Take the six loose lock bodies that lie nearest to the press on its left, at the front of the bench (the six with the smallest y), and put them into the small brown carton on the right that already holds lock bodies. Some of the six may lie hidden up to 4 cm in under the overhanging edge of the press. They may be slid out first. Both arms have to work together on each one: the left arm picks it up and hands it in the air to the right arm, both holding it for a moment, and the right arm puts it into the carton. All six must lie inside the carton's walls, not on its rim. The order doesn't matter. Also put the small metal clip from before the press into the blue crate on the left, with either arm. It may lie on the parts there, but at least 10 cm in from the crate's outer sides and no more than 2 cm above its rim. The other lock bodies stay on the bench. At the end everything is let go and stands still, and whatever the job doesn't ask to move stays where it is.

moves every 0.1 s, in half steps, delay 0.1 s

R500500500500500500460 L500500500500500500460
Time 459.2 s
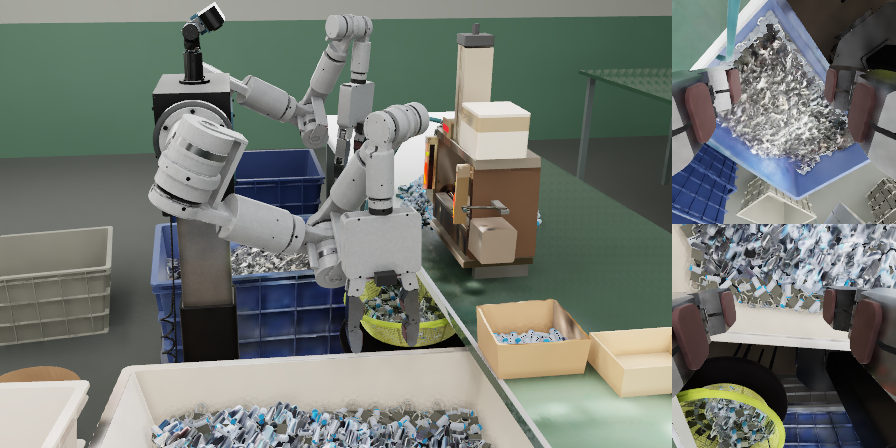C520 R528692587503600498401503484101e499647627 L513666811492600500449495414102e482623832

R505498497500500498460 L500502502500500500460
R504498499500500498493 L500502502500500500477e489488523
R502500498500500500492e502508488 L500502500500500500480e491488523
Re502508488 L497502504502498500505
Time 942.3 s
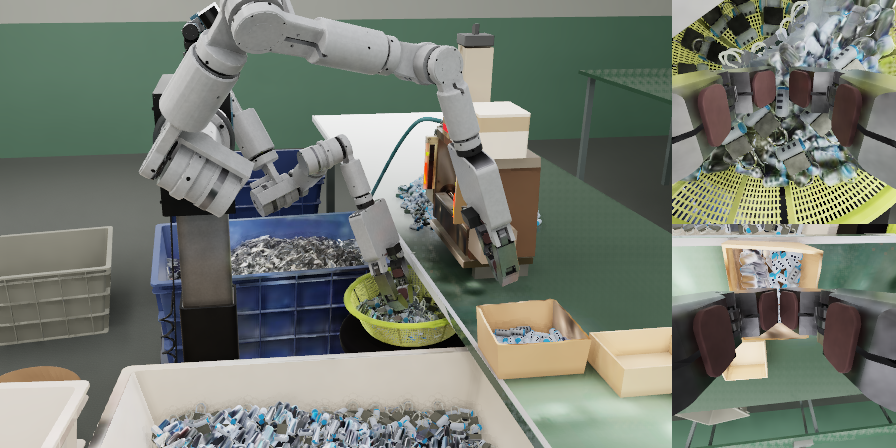C520 R587653578533594513484491598017e474528541 L548720686536592483454501411017e472662764

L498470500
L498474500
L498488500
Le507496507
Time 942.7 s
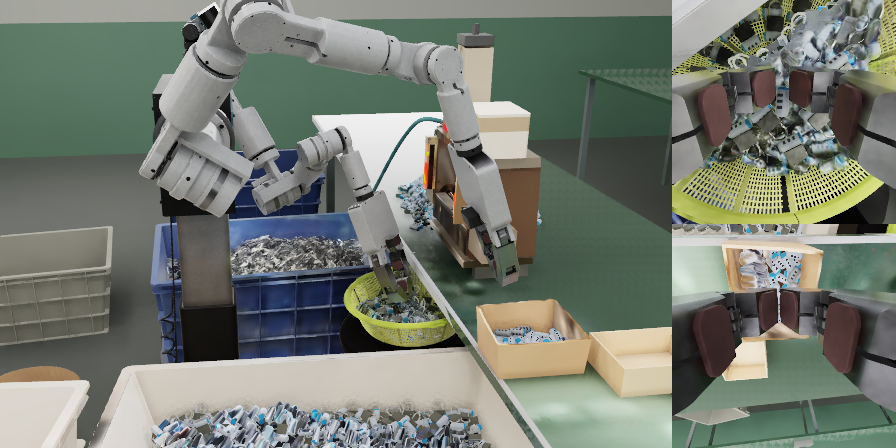C520 R587653578533594513484491598017e474528541 L548715686536592483454501411017e473660763

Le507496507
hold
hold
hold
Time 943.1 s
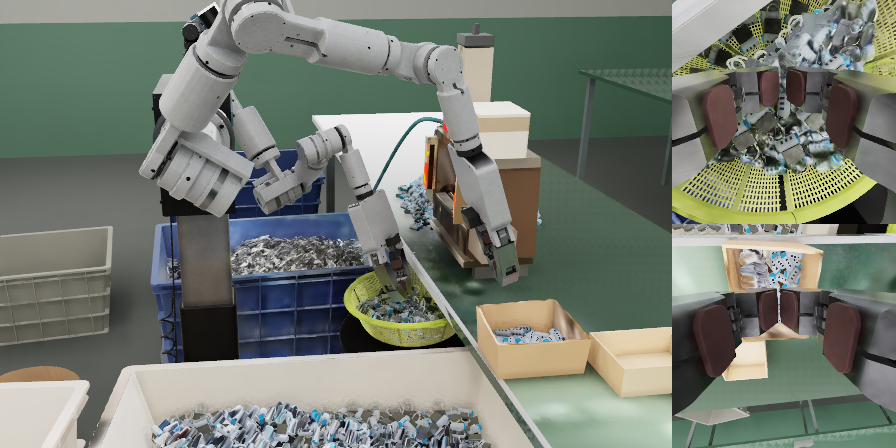C520 R587653578533594513484491598017e474528541 L547714685536592482454501411018e474660763

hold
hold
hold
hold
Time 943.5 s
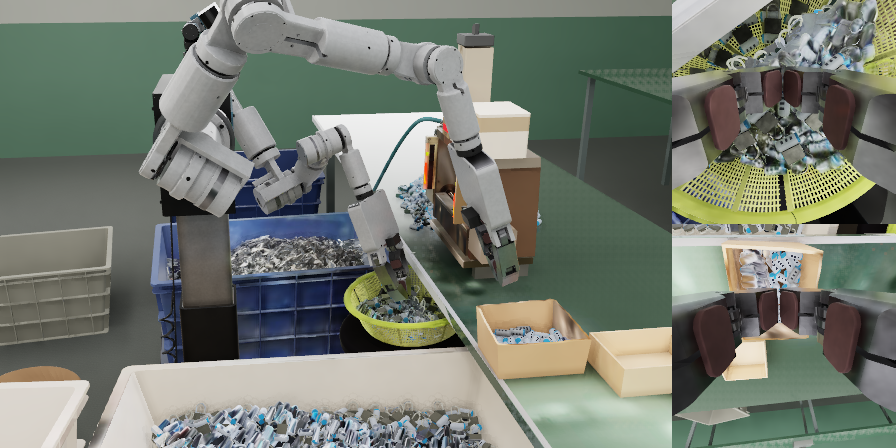C520 R587653578533594513484491598017e474528541 L547714685536592482454501411017e474660763

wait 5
L500502500502500500521
L498502500502500502521
L498502498501500504505
L500504500
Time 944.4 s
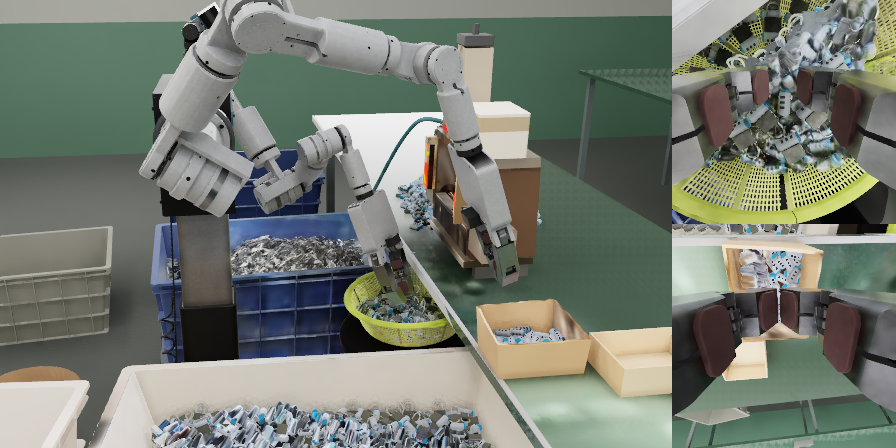C520 R587653578533594513484491598017e474528541 L547715685535592483454501411040e474659763

L500502500501500504500
L498504500e516482502
L498504500503500505507e518482505
L500504502
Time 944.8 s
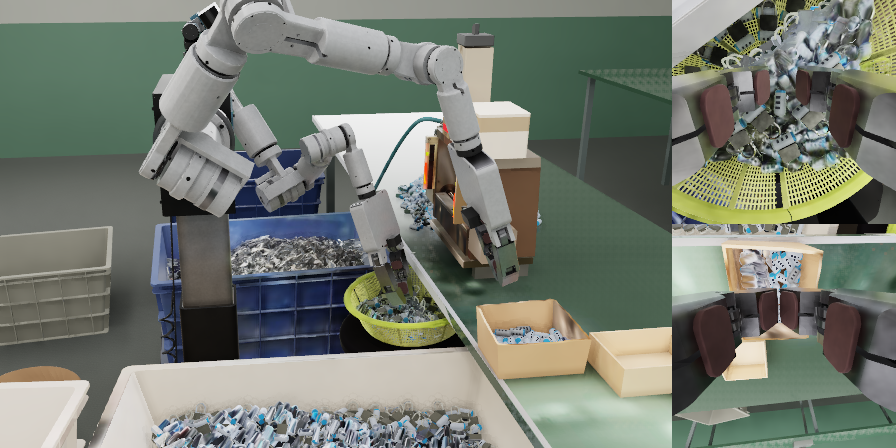C520 R587653578533594513484491598017e474528541 L547715685533593483454500411039e476657763

L500502500502500502500
L498504500503500505500
L498504500503500505508
L498504500
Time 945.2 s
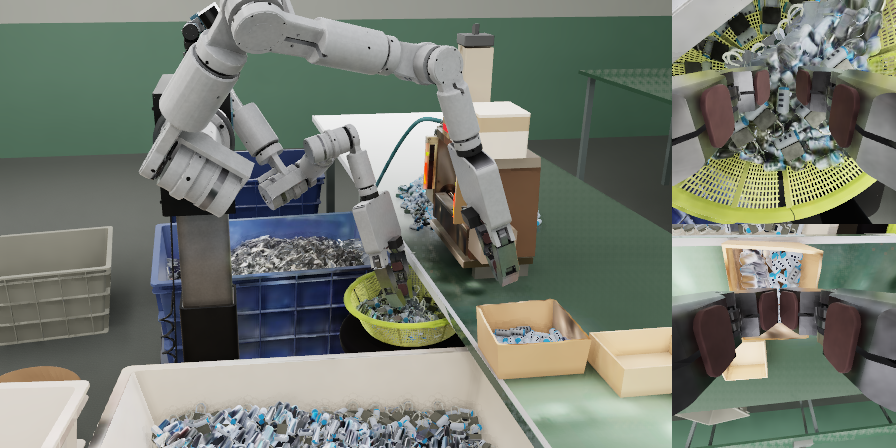C520 R587653578533594513484491598017e474528541 L547716685531594486454501411039e477655762

Le509490507
L498500500500500502506e509490507
L502500502502500502505
hold
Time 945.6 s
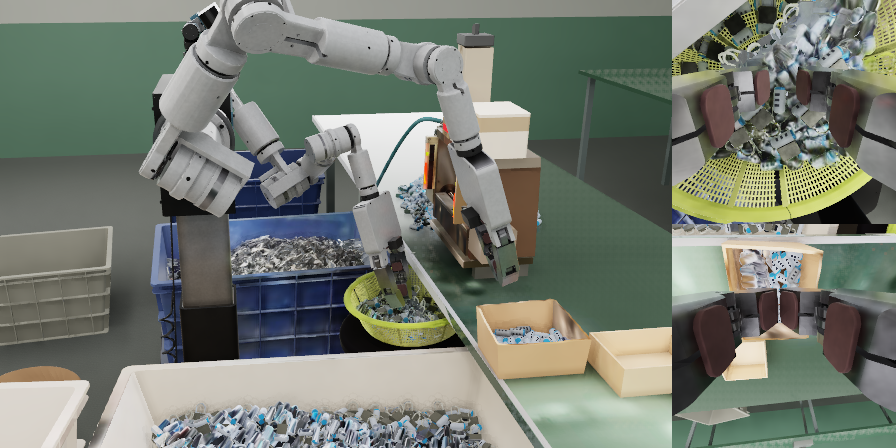C520 R587653578533594513484491598017e474528541 L546716685529594485454501411039e479653762

hold
L498500500500500500506
hold
hold
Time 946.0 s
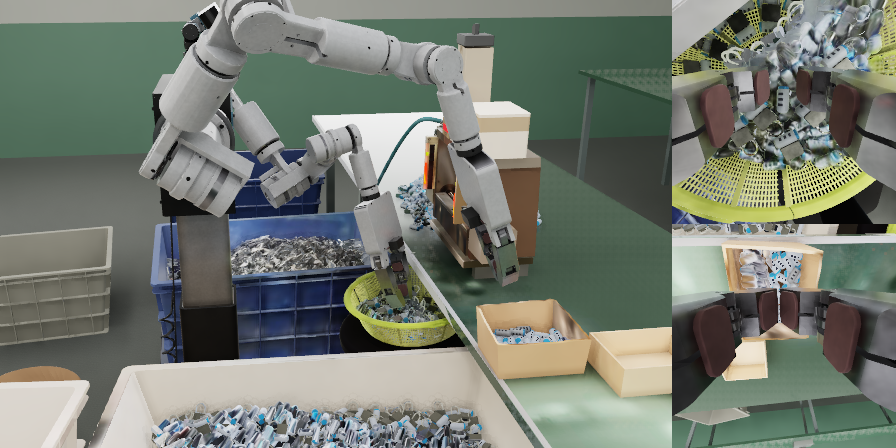C520 R587653578533594513484491598017e474528541 L547717685529595486454501411039e479653762

hold
L500500500500500500507
hold
hold
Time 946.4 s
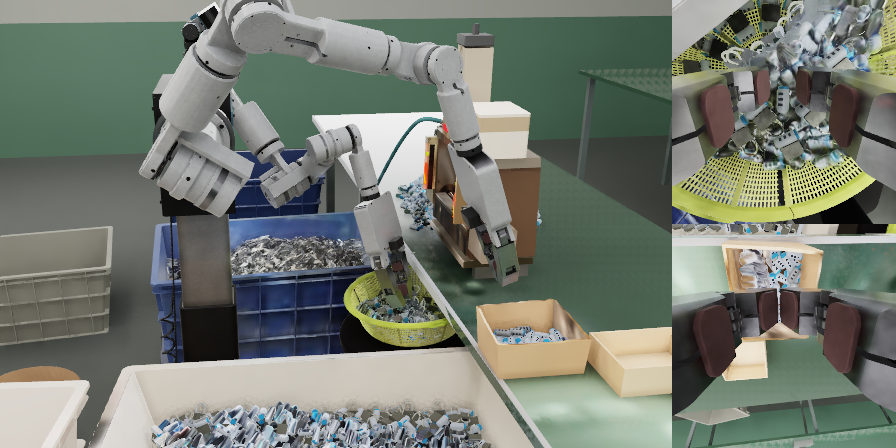C520 R587653578533594513484491598017e474528541 L547717685529595486454501411038e479653762

hold
L500500500500500500508
hold
hold
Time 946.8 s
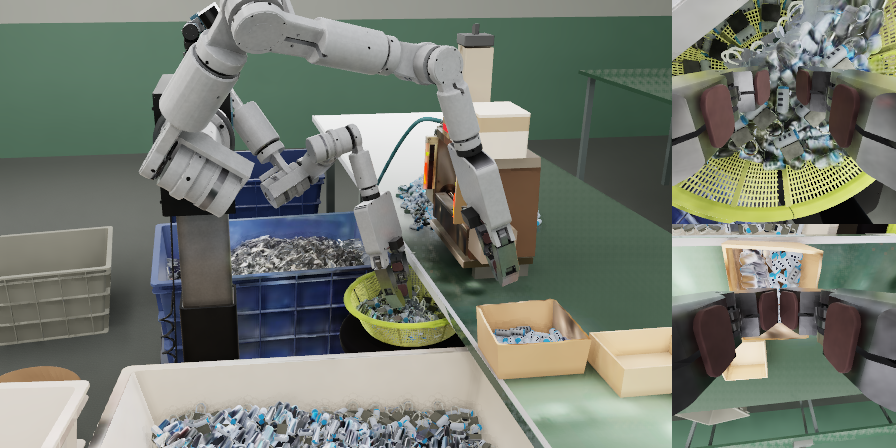C520 R587653578533594513484491598017e474528541 L547717685529595486454501411039e479653762

hold
L500500500500500500506
L500500500500500500505
hold
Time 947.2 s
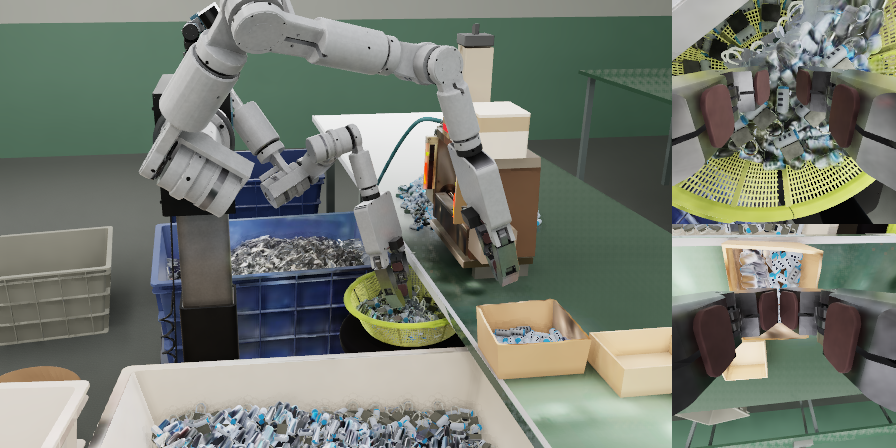C520 R587653578533594513484491598017e474528541 L547717685529595486454501411039e479653762

hold
L500500500500500500505
L500500500500500500505
hold
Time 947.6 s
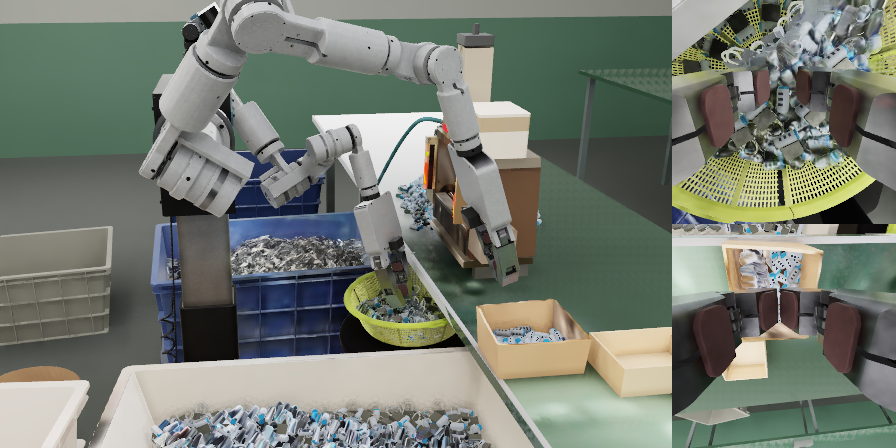C520 R587653578533594513484491598017e474528541 L547717685529595486454501411040e479653762

hold
L500500500500500500506
hold
hold
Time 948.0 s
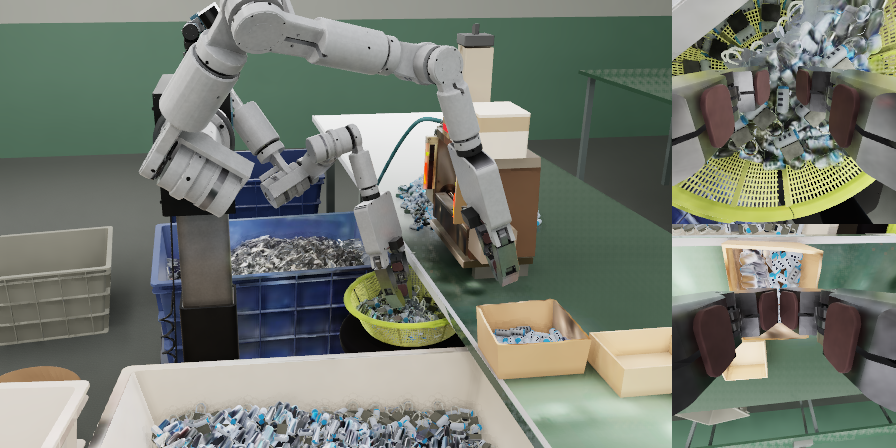C520 R587653578533594513484491598017e474528541 L547717685529595486454501411038e479653762

hold
L500500500500500500509
hold
hold
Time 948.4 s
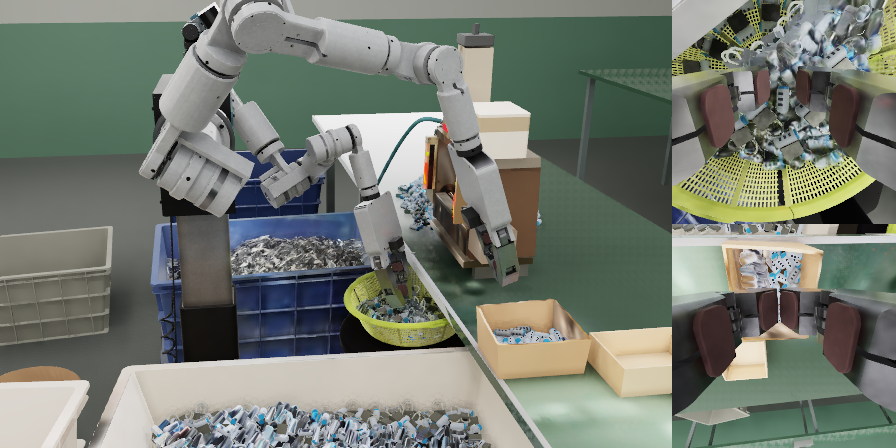C520 R587653578533594513484491598017e474528541 L547717685529595486454501411037e479653762

hold
L500500500500500500506
hold
hold
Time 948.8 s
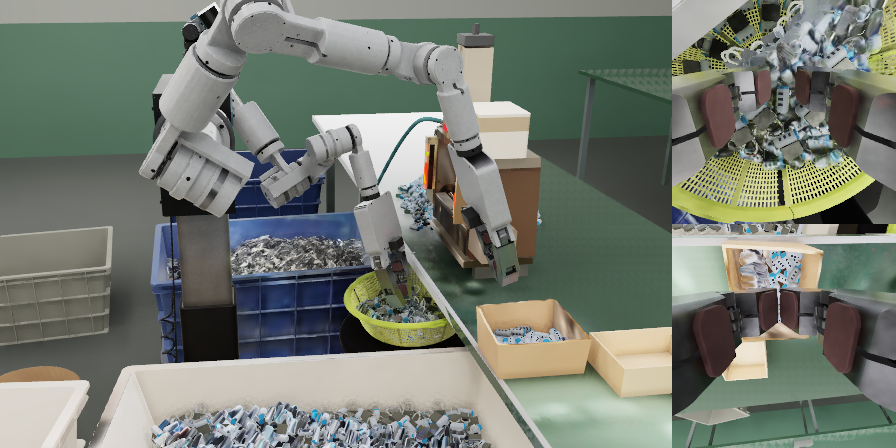C520 R587653578533594513484491598017e474528541 L546717685529595486454501411035e479653762

L500500500500500500507
hold
hold
hold
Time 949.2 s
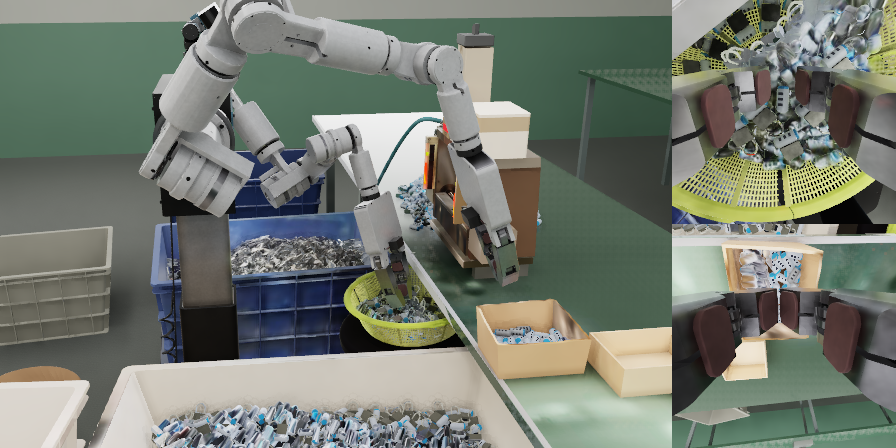C520 R587653578533594513484491598017e474528541 L546717685529595486454501411035e479653762

L500500500500500500505
L500500500500500500505
hold
hold
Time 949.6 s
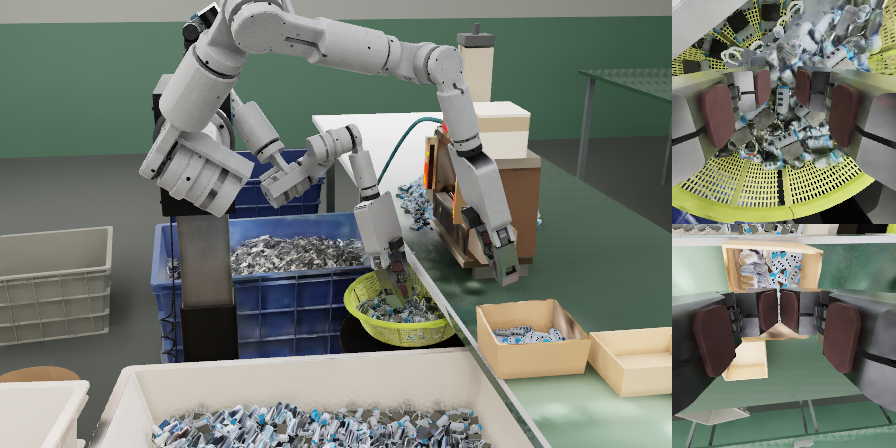C520 R587653578533594513484491598017e474528541 L546717685529595486454501411035e479653762

L500500502500500500505
L500500500500500500506
hold
hold
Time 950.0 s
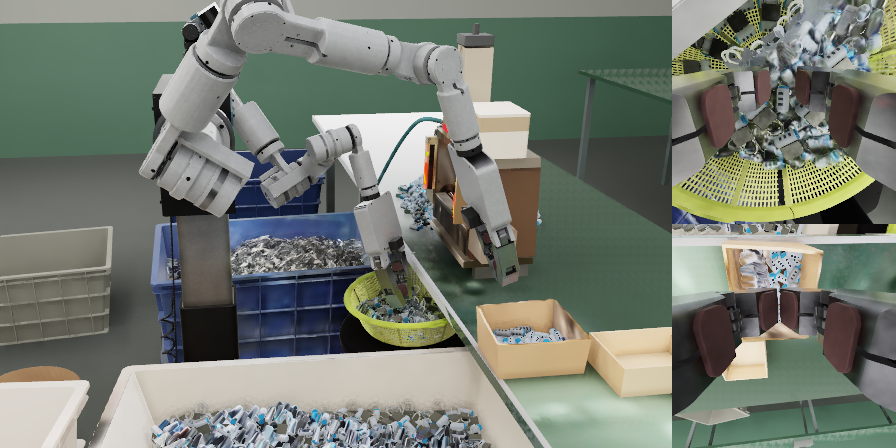C520 R587653578533594513484491598017e474528541 L546717685529595486454501411035e479653762

L502500500500500500506
hold
hold
hold
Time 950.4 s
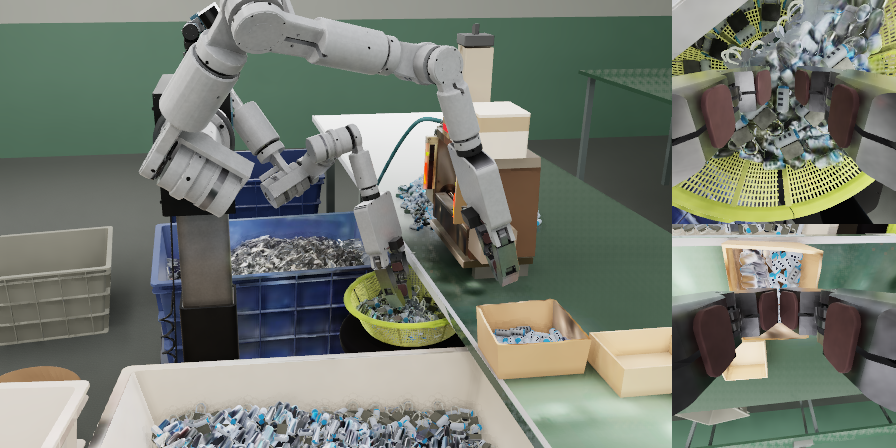C520 R587653578533594513484491598017e474528541 L546717685529595486454501411035e479653762

L500500500500500500507
hold
hold
hold
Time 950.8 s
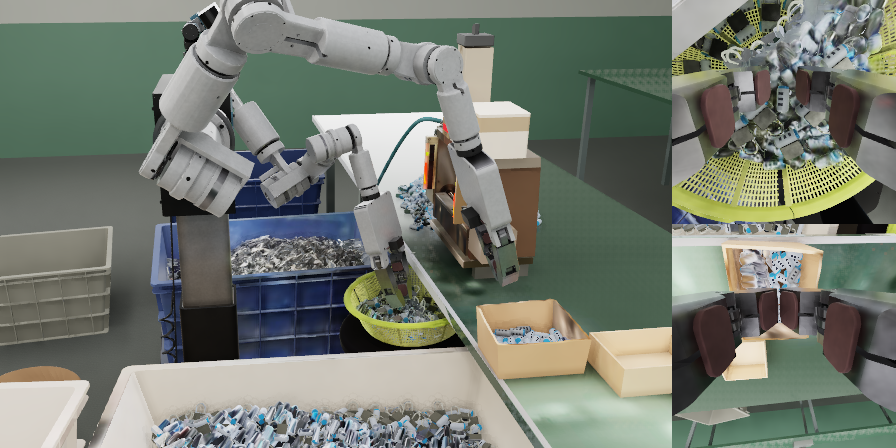C520 R587653578533594513484491598017e474528541 L546717685529595486454501411037e479653762

hold
L500500500500500500505
hold
hold
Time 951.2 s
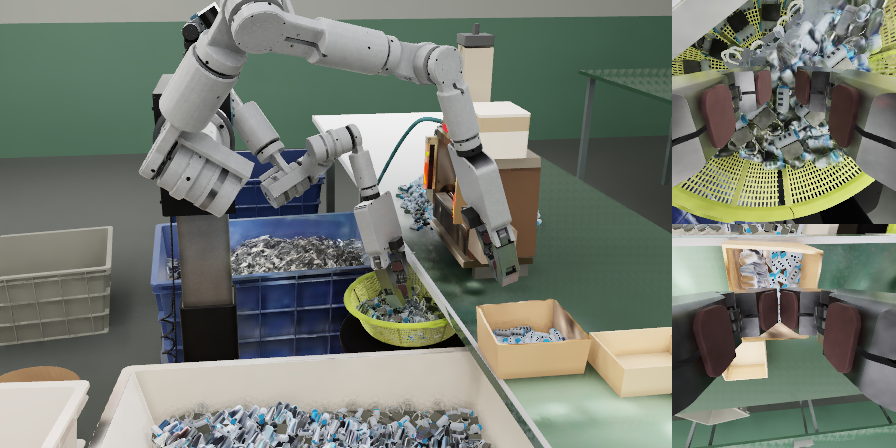C520 R587653578533594513484491598017e474528541 L546717685529595486454501411034e479653762

L500500500500500500507
hold
hold
hold
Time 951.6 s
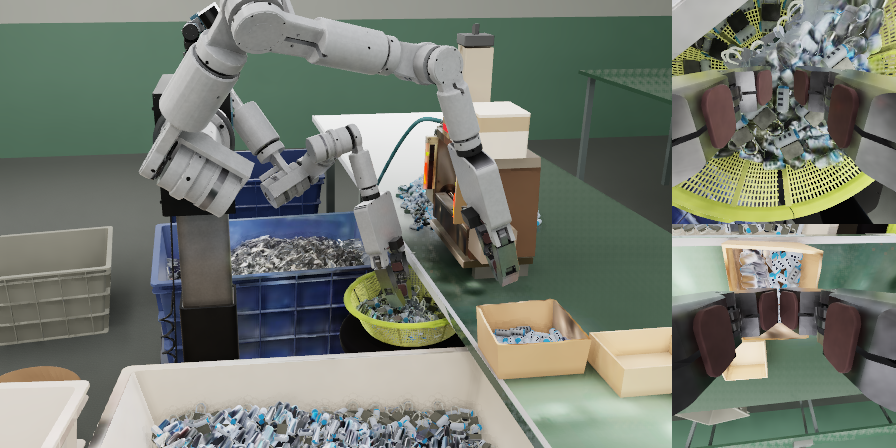C520 R587653578533594513484491598017e474528541 L546717685529595486454501411033e479653762

L500500500500500500508
hold
hold
hold
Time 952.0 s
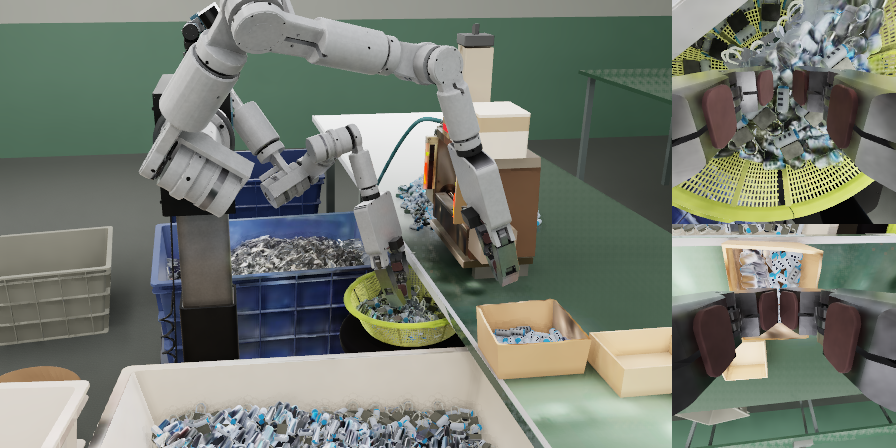C520 R587653578533594513484491598017e474528541 L546717685529595486454501411032e479653762

L500500500500500500507
hold
hold
hold
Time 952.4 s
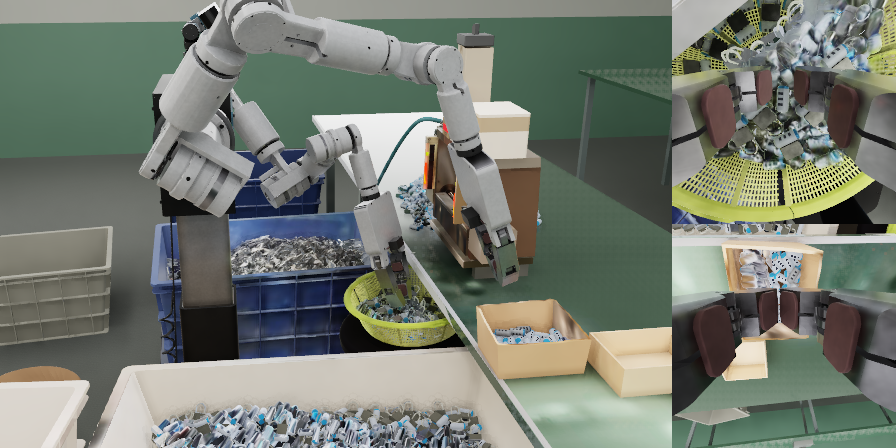C520 R587653578533594513484491598017e474528541 L546717685529595486454501411033e479653762

L500500500500500500507
hold
hold
hold
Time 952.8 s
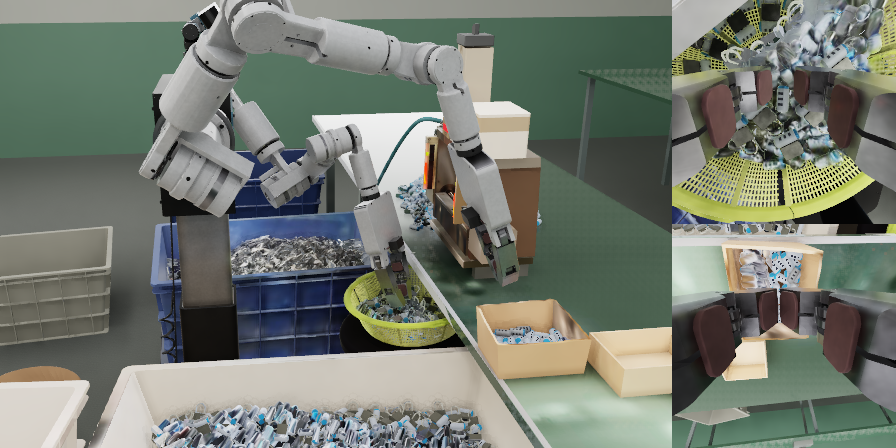C520 R587653578533594513484491598017e474528541 L546717685529595486454501411033e479653762

L500500500500500500509
hold
hold
hold
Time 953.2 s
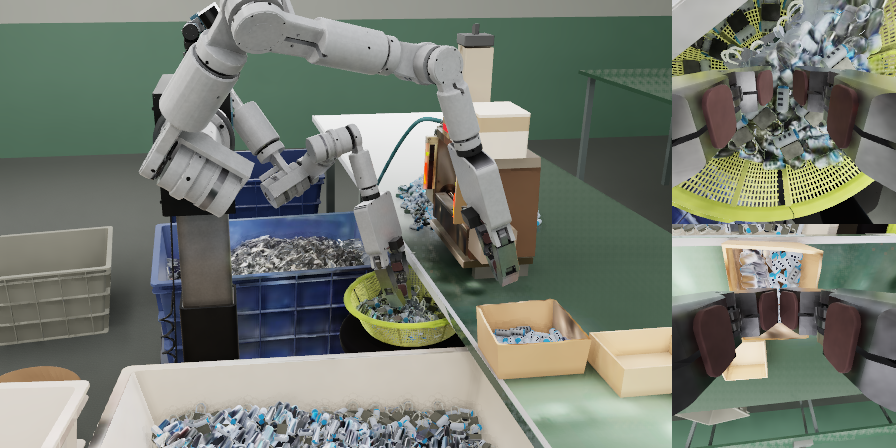C520 R587653578533594513484491598017e474528541 L546717685529595486454501411033e479653762

L498500500500500500507
hold
hold
L500500500500500500508
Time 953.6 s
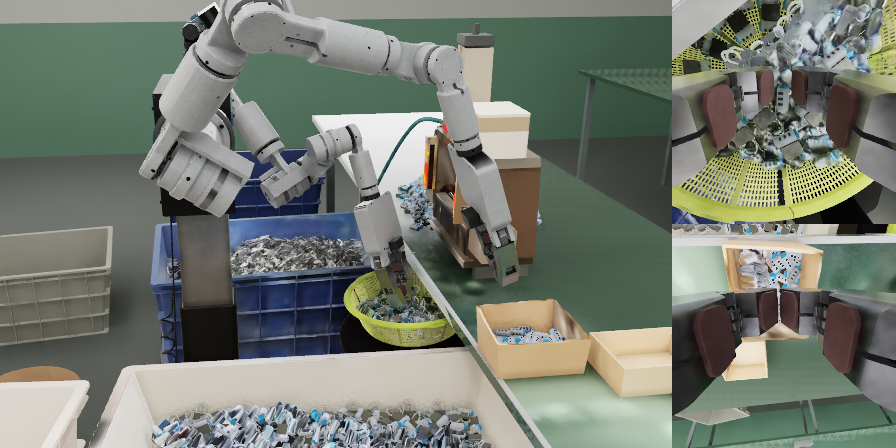C520 R587653578533594513484491598017e474528541 L546717685529595486454501411035e479653762

hold
hold
hold
L500502498
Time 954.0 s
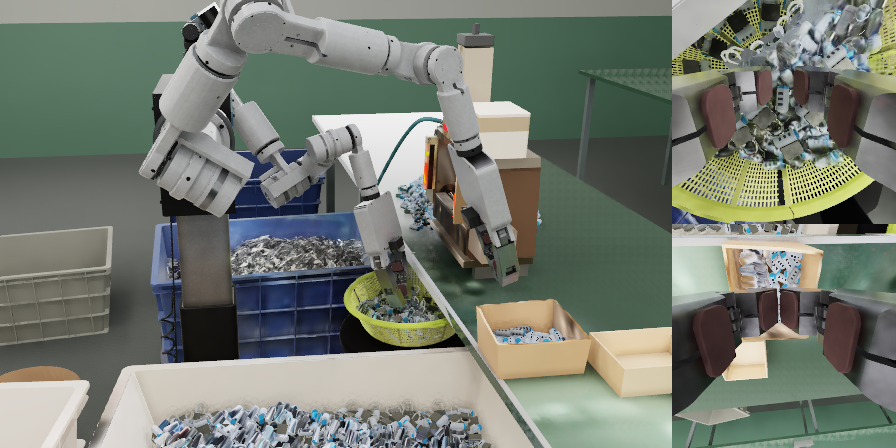C520 R587653578533594513484491598017e474528541 L546717685529595486454501411038e479653762

L500506498500500500496
L498506498500500500495
L498504498500500500505
L500504498500500500505
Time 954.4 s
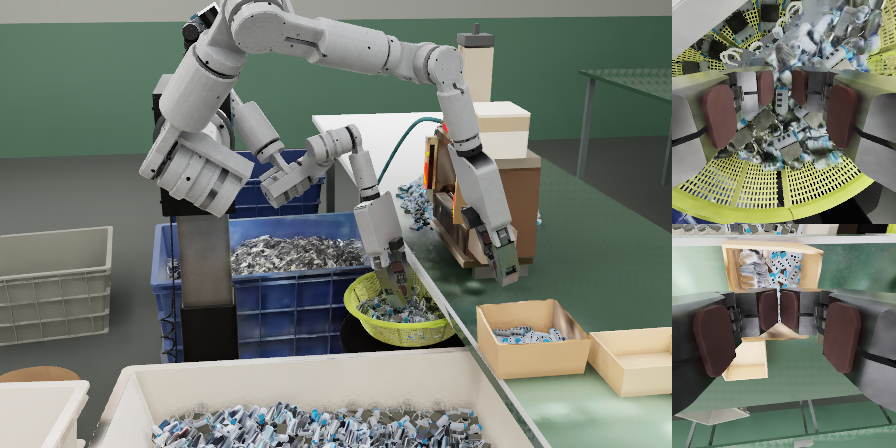C520 R587653578533594513484491598017e474528541 L547717685529595486454501411034e479653762

L502504500
L500506500
L500504500500500500508
L500504500
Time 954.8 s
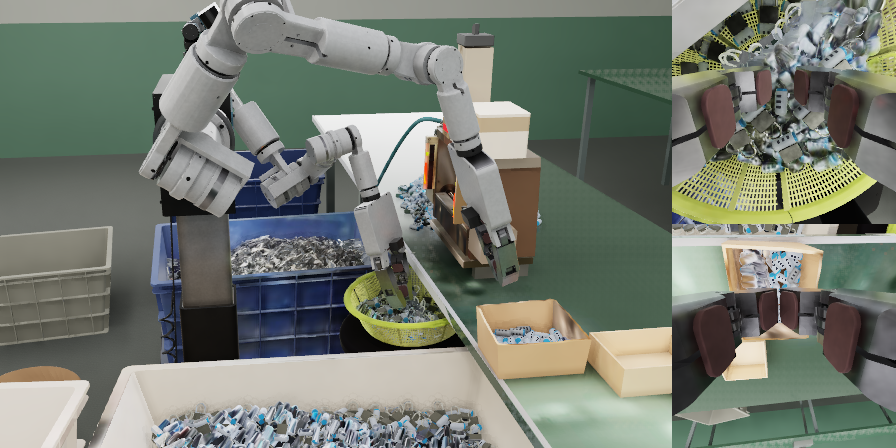C520 R587653578533594513484491598017e474528541 L547717684530594486454501411036e479653762

L500506500
L500506500
L500504500500500500506
L500504500
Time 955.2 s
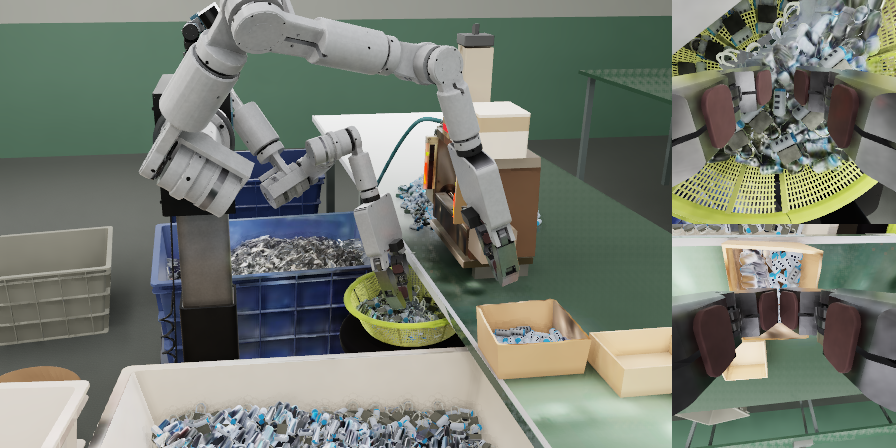C520 R587653578533594513484491598017e474528541 L547718684530594486454501411034e478654762

L500504500
L500506500500500500508
L500504500
L500504500
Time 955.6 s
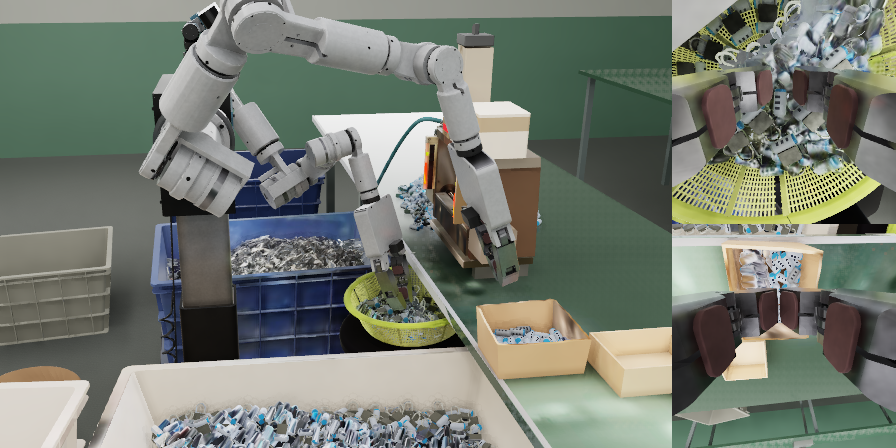C520 R587653578533594513484491598017e474528541 L547718684530594486454501411030e478654763

L500502500500500500508
hold
hold
hold
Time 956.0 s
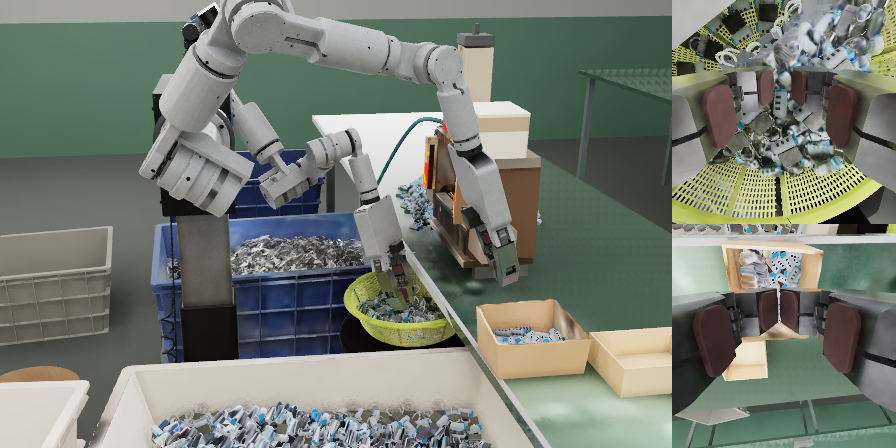C520 R587653578533594513484491598017e474528541 L547719684530594486454501411032e478654763

hold
hold
hold
hold
